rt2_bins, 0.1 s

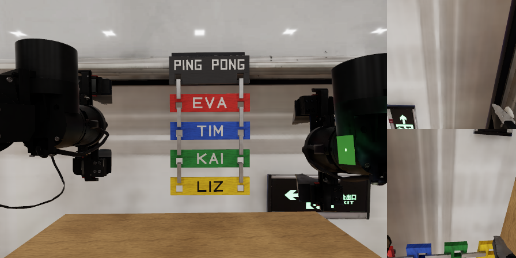R 388 -191 71, 100 -1 -10, -10 -1 -100, 87. L 416 151 112, 100 -1 -2, 2 0 100, 87. Camera -34 -12 114, 100 1 -2, 1 -100 -1

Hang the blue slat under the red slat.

0 128 126 127 128 129 128 0 128 128 128 128 128 128 1
